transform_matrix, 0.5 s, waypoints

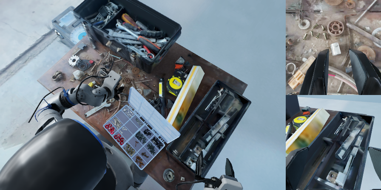R 228 -277 142, 89 36 -27, 36 -93 -4, 82. L 266 171 38, 70 1 -71, 1 -100 0, 26. Camera 116 -68 680, 26 19 -95, 60 -80 0
right matrix: 0.270 0.361 0.892 0.228 0.060 -0.931 0.359 -0.277 0.961 -0.044 -0.273 0.142; gripper: 0.082
left matrix: 0.713 0.008 0.701 0.266 0.005 -1.000 0.006 0.171 0.701 -0.001 -0.713 0.038; gripper: 0.026

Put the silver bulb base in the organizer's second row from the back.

right matrix: 0.270 0.362 0.892 0.228 0.060 -0.931 0.360 -0.277 0.961 -0.044 -0.273 0.143
left matrix: 0.732 0.025 0.681 0.263 0.018 -1.000 0.018 0.175 0.681 0.000 -0.732 0.029; gripper: 0.024
